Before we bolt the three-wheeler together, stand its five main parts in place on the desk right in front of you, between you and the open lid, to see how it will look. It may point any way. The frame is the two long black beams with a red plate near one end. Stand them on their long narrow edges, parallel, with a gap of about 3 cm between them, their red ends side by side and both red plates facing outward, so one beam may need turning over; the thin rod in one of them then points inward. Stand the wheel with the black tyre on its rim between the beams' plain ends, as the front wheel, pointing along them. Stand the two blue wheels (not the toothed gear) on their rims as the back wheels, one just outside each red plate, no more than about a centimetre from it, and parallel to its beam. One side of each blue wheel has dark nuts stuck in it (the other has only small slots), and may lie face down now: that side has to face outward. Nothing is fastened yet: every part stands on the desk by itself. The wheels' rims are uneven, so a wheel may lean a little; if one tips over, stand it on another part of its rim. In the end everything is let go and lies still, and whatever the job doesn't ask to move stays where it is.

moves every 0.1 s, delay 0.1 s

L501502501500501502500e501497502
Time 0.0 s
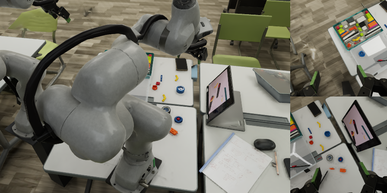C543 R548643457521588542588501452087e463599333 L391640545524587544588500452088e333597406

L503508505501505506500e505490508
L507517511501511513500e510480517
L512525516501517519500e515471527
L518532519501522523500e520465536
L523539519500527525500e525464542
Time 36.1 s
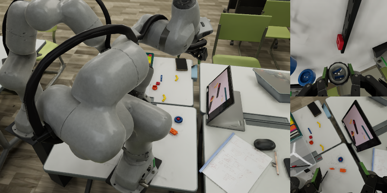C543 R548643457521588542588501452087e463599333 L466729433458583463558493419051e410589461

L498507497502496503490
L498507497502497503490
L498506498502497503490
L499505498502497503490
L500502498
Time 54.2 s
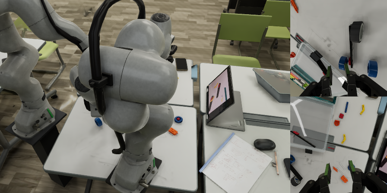C543 R516680480502596526596491526045e491579352 L462716451524586544432548444035e376573454

R476522511496487499500 L506483508516498488500
R475522511496487499500 L506483508516499488500
R475522510496487499500 L506484508515499488500
R476522511496487499500 L506485508515498488500
R476522510496487499500 L507484509515498489500
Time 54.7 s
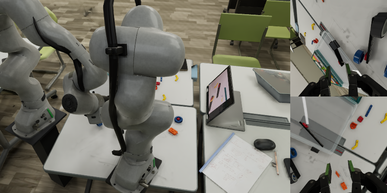C543 R503691484499598518586491550044e495573368 L464707455538564567447574460039e376573451

R475522510495487499500 L507484508516499489500
R475522510495487499500 L506484508516499488500
R475522510496487499500 L506485509516499488500
R475523509496487499500 L507486508515499488500
R475523508496487499500 L508486510515498488500
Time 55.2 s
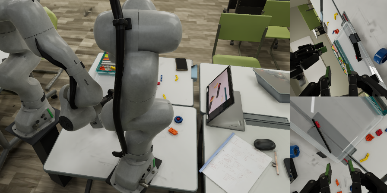C543 R490703488499600510571494570044e495571386 L467699460547533582465592483039e385576447

R475523508495487499500 L508486510515498488500
R475523508495487499500 L508488510515499488500
R475523508495487499500 L509491512515499489500
R486513505498493499500 L506495508509499494500
R488512504499497500500 L504499501503500498500
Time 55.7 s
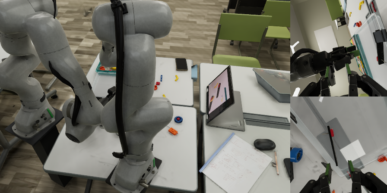C543 R477715492500600501553499585044e491573403 L470693466548501588483598507039e398583441

R488511502 L502497498
R483516502499498500500 L500497500
R490511503
R494507502
R494506500
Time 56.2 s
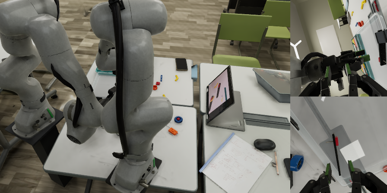C543 R472720493500600500550500587044e488574410 L470693466548500588484598509039e400585441

R492509500
R493508500
R495506501
R495506500
R494507500
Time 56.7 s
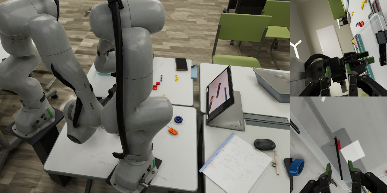C543 R469724492500600500550500587044e487575413 L470693466548500588484598509039e400585441

R495506501
R497503501
R498501501
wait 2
R499511501500500500492
R499521502500499500492
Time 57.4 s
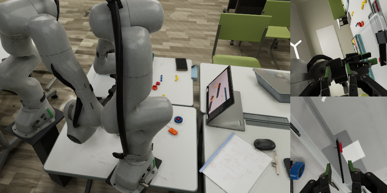C543 R468726492500600500550500587043e486576415 L470693466548500588484598509039e400585441

R499525503500499500495
R500520504
R500511503
R500510501
R500507500
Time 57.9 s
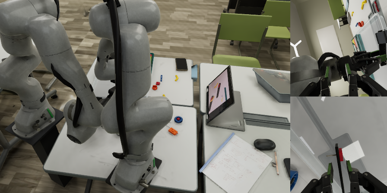C543 R467735493500600500549500587036e484580423 L470693466548500588484598509039e400584441

R500504501
R500501501500500500488
R500501501500500500488
R500502500500500500467
R500502500500500500476
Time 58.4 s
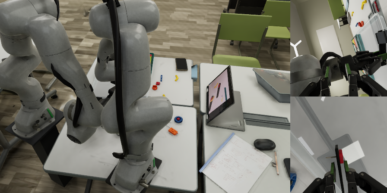C543 R467737493500600500549500587024e484581425 L470693466548500588484598509039e400584441

R500501500500500500476
R500500500500500500486
R500484500497500502493
R500469499494499504493
R501465497489498508493
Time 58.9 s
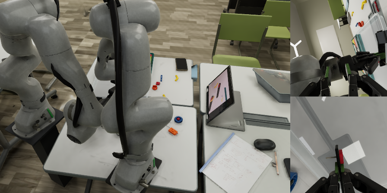C543 R467734493498600498549503587006e485580424 L470693466548500588484598509039e400584441

R500476495485498510493
R499487495483498511493
R499485497484498511493
R499482495485498511493
R499482494484498511493
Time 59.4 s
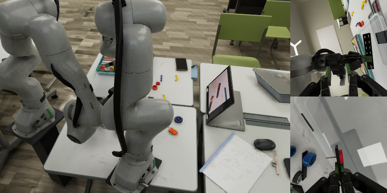C543 R468722491482594472543533584006e489579422 L470693466548500588484598509039e400584441

R500483495484498511493
R500483496484498511493
R500482495484498511493
R499482495484498511493
R500482495485498511493
